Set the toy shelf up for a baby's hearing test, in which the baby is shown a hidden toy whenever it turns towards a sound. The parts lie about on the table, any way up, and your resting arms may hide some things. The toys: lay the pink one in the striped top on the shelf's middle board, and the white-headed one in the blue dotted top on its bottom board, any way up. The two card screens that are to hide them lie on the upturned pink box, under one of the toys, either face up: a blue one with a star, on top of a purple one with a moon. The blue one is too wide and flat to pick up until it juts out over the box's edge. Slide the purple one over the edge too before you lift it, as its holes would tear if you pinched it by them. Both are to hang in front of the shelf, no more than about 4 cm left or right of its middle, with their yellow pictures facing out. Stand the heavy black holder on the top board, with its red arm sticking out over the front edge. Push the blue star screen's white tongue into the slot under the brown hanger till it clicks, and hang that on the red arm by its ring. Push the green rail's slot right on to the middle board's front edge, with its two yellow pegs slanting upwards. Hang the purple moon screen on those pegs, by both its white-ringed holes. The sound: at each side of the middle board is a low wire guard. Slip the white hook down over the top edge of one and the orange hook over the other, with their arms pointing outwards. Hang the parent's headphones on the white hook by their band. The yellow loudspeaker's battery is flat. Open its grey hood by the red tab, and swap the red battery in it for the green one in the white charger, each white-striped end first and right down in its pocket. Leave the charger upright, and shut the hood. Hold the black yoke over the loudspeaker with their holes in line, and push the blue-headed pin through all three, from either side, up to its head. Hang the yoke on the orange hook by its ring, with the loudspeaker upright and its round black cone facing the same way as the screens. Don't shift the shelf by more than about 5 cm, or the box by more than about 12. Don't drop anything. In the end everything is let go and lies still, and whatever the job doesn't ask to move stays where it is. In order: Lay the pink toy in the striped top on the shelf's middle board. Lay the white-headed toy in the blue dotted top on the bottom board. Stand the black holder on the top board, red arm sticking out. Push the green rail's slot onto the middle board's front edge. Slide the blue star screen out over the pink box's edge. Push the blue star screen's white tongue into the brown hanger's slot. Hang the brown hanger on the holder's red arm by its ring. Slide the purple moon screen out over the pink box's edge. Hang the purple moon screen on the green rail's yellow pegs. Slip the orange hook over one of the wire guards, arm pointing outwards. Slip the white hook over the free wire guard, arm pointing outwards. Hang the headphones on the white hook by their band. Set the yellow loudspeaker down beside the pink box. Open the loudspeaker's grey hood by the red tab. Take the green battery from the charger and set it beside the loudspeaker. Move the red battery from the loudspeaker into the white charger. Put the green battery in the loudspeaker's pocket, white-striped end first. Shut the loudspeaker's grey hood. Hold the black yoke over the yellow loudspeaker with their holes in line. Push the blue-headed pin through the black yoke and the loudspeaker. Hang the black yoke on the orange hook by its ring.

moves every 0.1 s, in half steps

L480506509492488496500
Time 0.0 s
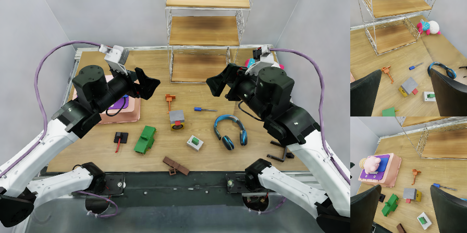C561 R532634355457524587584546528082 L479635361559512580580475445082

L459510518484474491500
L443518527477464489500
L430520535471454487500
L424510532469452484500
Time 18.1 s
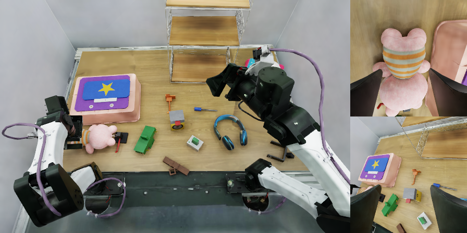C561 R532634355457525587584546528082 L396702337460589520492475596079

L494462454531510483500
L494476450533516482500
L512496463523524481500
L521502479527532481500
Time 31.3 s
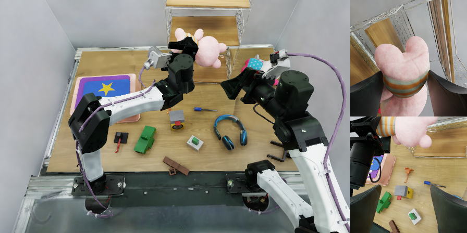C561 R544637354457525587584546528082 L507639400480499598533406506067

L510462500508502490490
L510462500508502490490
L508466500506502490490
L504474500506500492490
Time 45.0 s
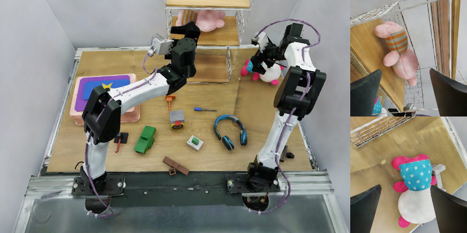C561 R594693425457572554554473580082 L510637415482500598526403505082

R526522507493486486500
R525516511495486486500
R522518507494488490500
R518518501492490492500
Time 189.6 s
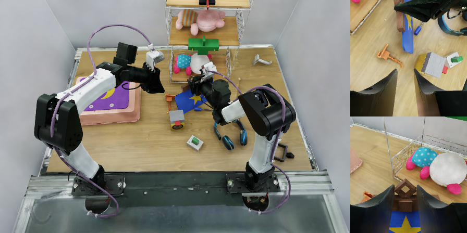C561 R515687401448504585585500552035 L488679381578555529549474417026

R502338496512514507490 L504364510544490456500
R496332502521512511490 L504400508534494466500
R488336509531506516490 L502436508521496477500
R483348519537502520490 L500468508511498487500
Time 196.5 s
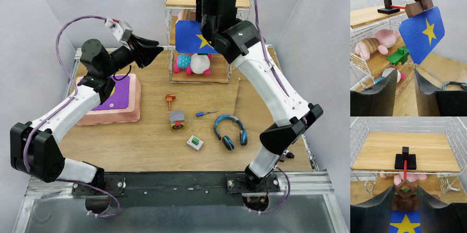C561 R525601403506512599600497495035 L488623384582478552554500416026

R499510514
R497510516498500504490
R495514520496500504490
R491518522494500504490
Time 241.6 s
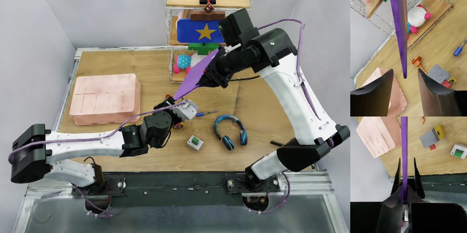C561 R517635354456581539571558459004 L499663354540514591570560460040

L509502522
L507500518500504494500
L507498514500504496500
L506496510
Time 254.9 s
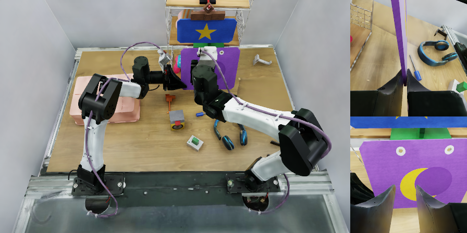C561 R523660391504516599600499496033 L512688392600498503502462408004

L494486490
L496486494
L498488496
L500494494
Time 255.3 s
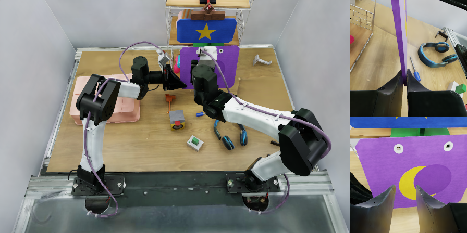C561 R523660391504516599600499496033 L512686392600498505504462408004

L500498492
L500500492
L498500494
L498500494
L500500494
L500500496
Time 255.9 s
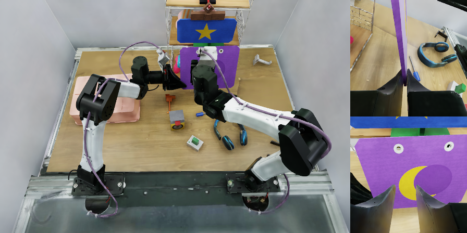C561 R523660391504516599600499496033 L512686391600498504503462407004

hold
hold
hold
hold
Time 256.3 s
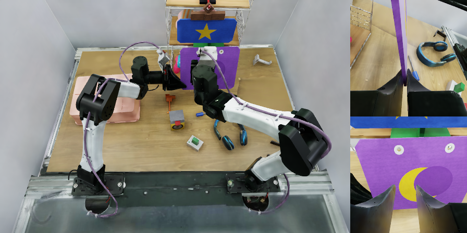C561 R523660391504516599600499496033 L512686391600498503503462408004

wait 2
L496504506496502502497
L492508510494506502497
L489508511494508502497
L485496513496510500497
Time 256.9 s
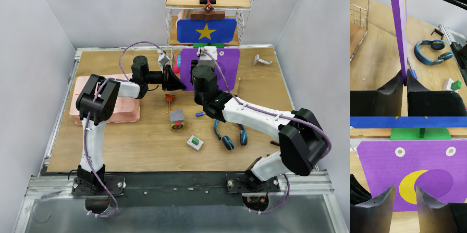C561 R523660391504516599600499496033 L511686390600499500500460408004

L481488517496510498497
L485496515494508500497
L489502513494506500497
L495510512494502500497
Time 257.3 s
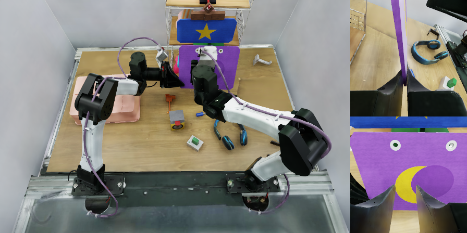C561 R523660391504516599600499496033 L510683391600498497496460408004

L497514512
L497516514
L497516516
L497516516
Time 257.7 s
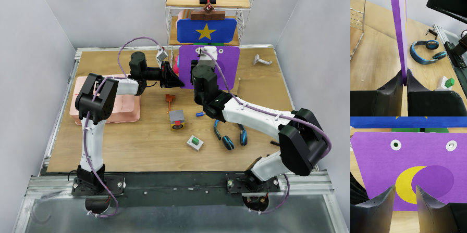C561 R523660391504516599600499496033 L510683391600498496495458409004

L497514514
L498508508
hold
L502494500
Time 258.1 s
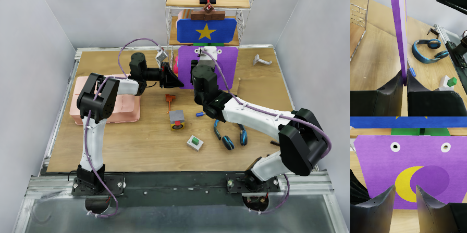C561 R523660391504516599600499496033 L509685392600498496496457410004

L502496500
hold
hold
hold
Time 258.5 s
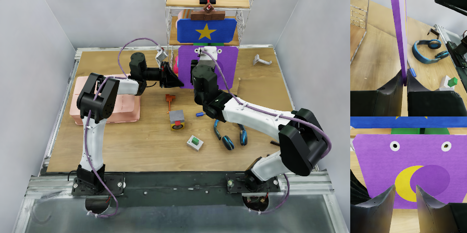C561 R523660391504516599600499496033 L509685392600498497496458409004

hold
L504500498
L508502496502500500497
L510504496504498500497
L512506497
L510506500
L510506502504496498497
L508508506
L506510510
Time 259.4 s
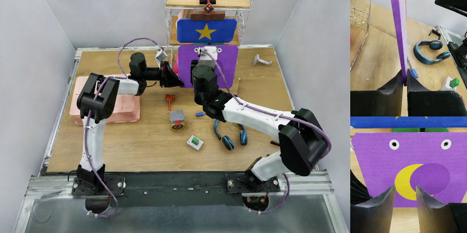C561 R523660391504516599600499496033 L509684393600497497497459409004

L506516510
L506516510
L506512504
L506510502
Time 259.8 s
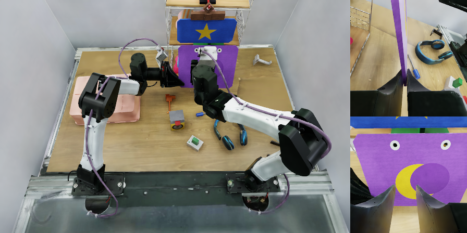C561 R523660391504516599600499496033 L510686394600497497496461408004

L506510500
L506510500
L506510500
L504510500
L502510502
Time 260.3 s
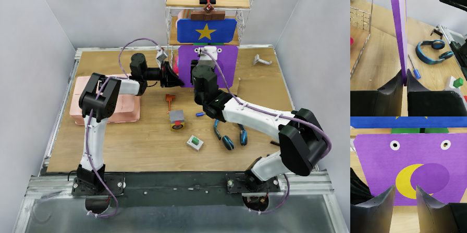C561 R523660391504516599600499496033 L510686394600496497496461408004

L502508502
L500508502
L500506500
hold
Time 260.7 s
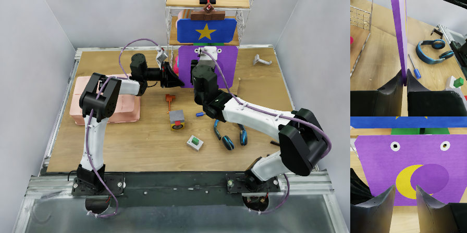C561 R523660391504516599600499496033 L510686394600497498496461408004

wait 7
L494506498
L488506495
L484508491
L487508489
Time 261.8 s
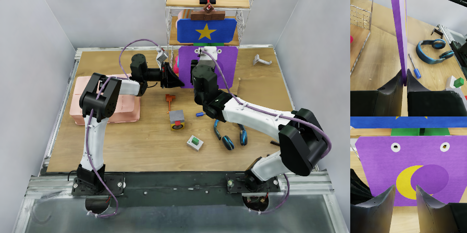C561 R523660391504516599600499496033 L510687394600497498497461408004

L483502489500502500497
L476492493504502500497
L478490493
L478488493
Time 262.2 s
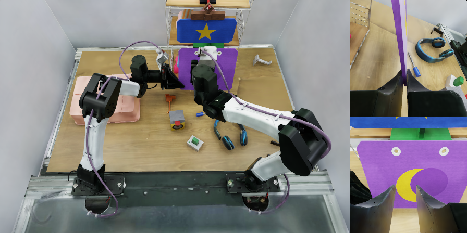C561 R523660391504516599600499496033 L510688393600497498497460408004

L478486495
L480484497
L480484497
L480484497
L480482497
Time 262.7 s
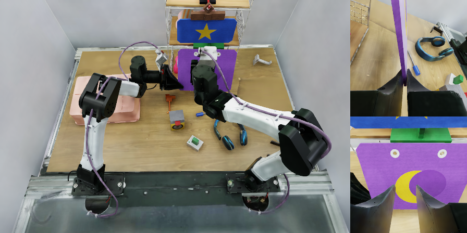C561 R523660391504516599600499496033 L508689392600498497497459409004

L486480499
L494480500506502498497
L500486498506502498497
L506492496
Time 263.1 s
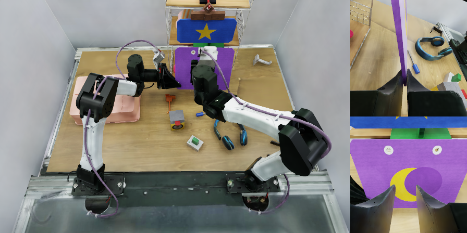C561 R523660391504516599600499496033 L506687393600498498497460408004

L506494494
L506494494
L506494496
L506494496
L506494496
L504494496
L502494498
L502494500
L502496500
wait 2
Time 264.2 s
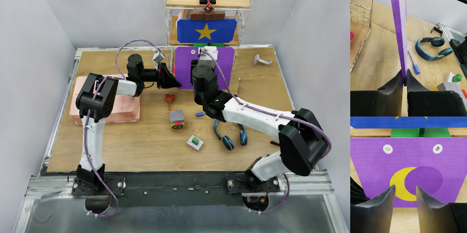C561 R523660391504516599600499496033 L506687393600497498497461408004

hold
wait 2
L508496500
L512494503
L518492503502502500497
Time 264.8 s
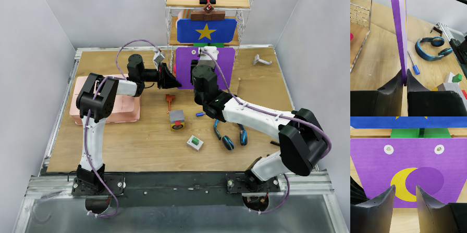C561 R523660391504516599600499496033 L507687393600497497496462408004

L518490505
L518490507
L520496509
L516502509
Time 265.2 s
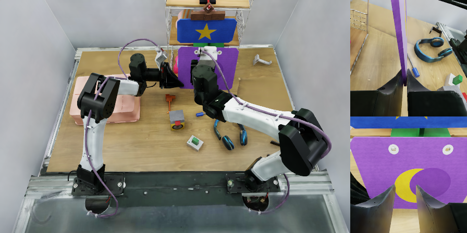C561 R523660391504516599600499496033 L509685392600497495494465407004

L511502511
L508506510494498504497
L503506512494496504497
L503506512494496504497
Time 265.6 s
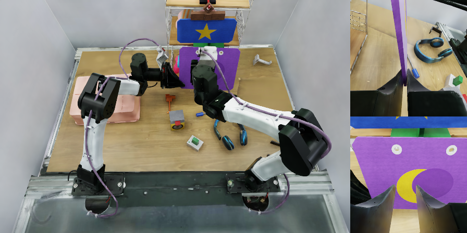C561 R523660391504516599600499496033 L510685392600497495494464407004

L503504512496496502497
L504504510
L502504506
L500508502
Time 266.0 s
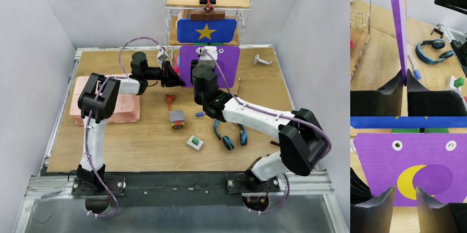C561 R523660391504516599600499496033 L511684393600497497496464407004

L500510500
L500508500
L500508500
L500508500
L500508500
L500506500
L500508500
L500506500
L494510500
L490510498496500500497
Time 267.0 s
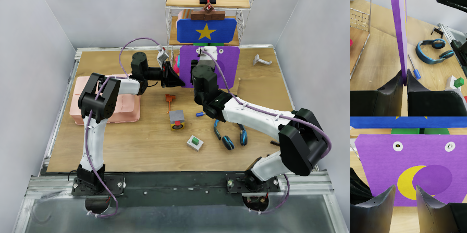C561 R523660391504516599600499496033 L511685393600498497496463407004

L484510497
L486508495
L484506495
L480504499498498500497
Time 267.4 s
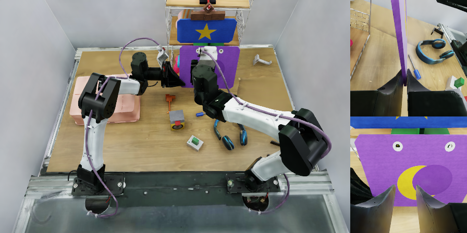C561 R523660391504516599600499496033 L511685393600497497496464407004

L480504499
L480504497
L482504497
L482504495
L484504495
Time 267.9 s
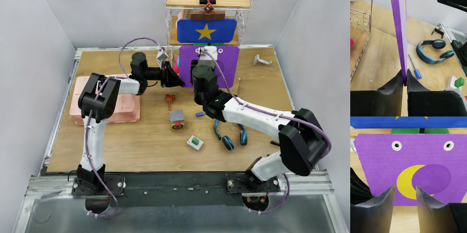C561 R523660391504516599600499496033 L510685394600497497496464407004

L484504495
L484504495
L490498496
L496492496
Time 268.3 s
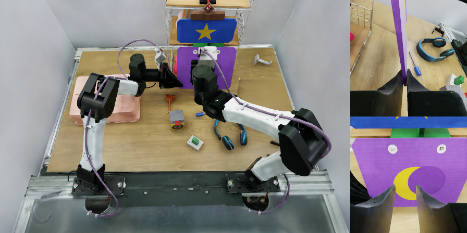C561 R523660391504516599600499496033 L508687393600498498498462408004

L500490496
L502490496
L502490498
L500492498
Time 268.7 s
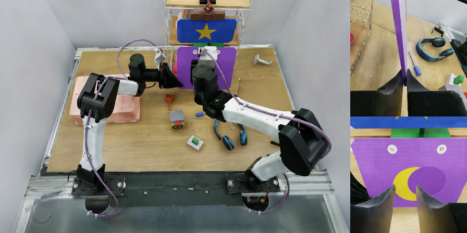C561 R523660391504516599600499496033 L508687393600498498497462408004

L500492498
L502492498
L502492500
L502494500
L502496500
hold
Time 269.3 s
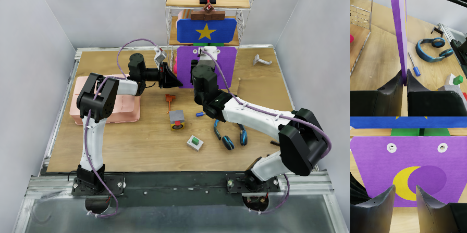C561 R523660391504516599600499496033 L508686393600497498497462407004

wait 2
L508496502
L514490503
L518492503
L516496505498500502497
L516496505
L514494507
L512492509
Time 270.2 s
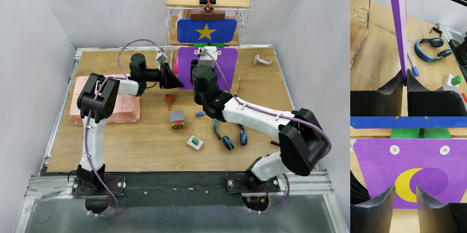C561 R523660391504516599600499496033 L509687392600498497496460408004

L510492510
L510492510
L510490510
L508492508
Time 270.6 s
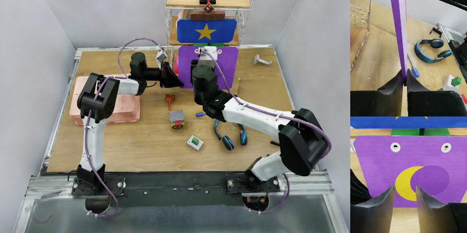C561 R523660391504516599600499496033 L509685393600498497496461408004

L506498506
L502504504
L500504502
hold
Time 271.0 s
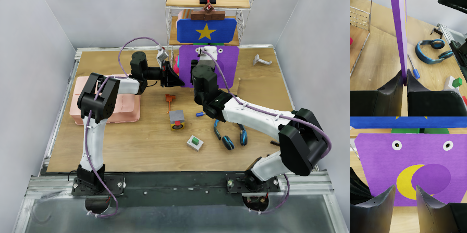C561 R523660391504516599600499496033 L510685393600498497497461408004

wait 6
L496508502
L492514502
L490518502
L490524500498500500497
L490526498
L488528497
L484530497
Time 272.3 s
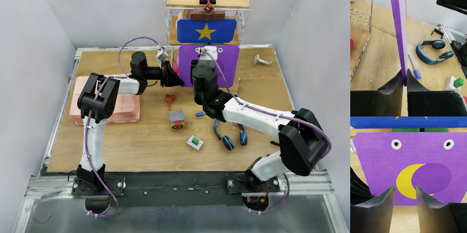C561 R523660391504516599600499496033 L510684394600498497497463407004

L482532497
L482532499494500500497
L480534499494500500497
L482532503494500500497
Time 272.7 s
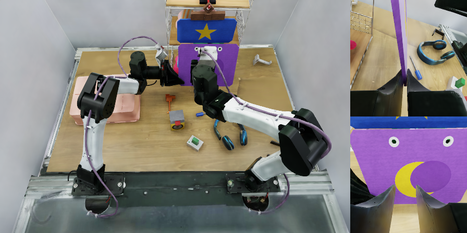C561 R523660391504516599600499496033 L509683394600496498497466406004

L484534505494502502497
L486538505492502502497
L488536505492502502497
L488532505492502502497
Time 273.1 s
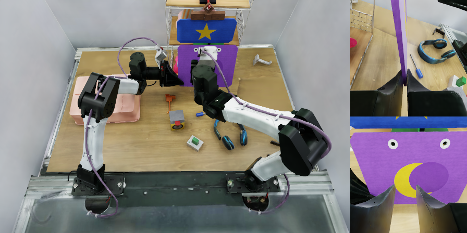C561 R523660391504516599600499496033 L509685395600497498497465406004

L488524505494502502497
L490520506
L490520506
L490520506494500502497
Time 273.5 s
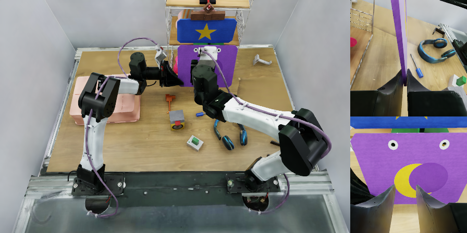C561 R523659391504516599600499496033 L509686395600497497496465407004

L490520504494500502497
L492514502
L496508500
L498506502
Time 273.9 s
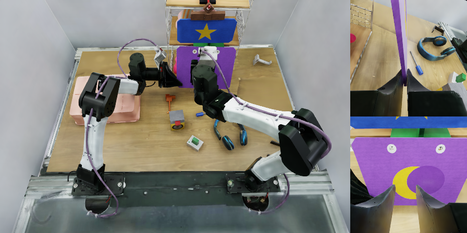C561 R523659391504516599600499496033 L508688395600497496495463407004

L500504502
L500504502
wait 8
L506500500
L510496498
L514494497
L518490495
L522486493
L522486493
L518486497
L516486497
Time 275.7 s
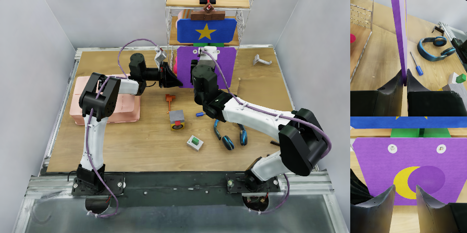C561 R523659391504516599600499496033 L508688395600497496496463407004

L514488497
L514486497
L514486497
L512488499
L508488498
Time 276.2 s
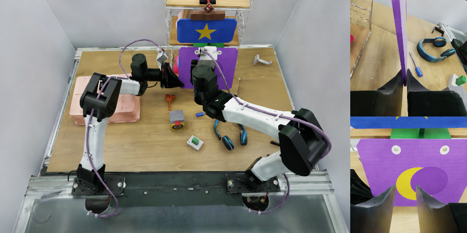C561 R523659391504516599600499496033 L510688394600498497496462408004

L502486502
L500484502
L498486502
L498488502
